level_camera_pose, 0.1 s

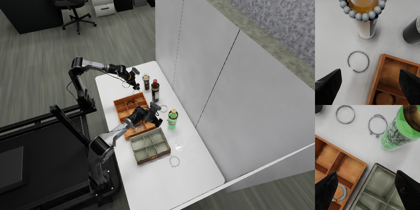R -16 953 525, 30 88 36, 79 -2 -61, 81. L -173 987 843, 28 93 24, 63 1 -78, 82. Camera 1133, 0 83 55, 100 0 0
R496738381530588536579498439081 L457747461528593524563501422082

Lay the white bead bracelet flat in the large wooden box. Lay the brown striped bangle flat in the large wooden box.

R506729380539583541573499432082 L461740468537590522552499415082
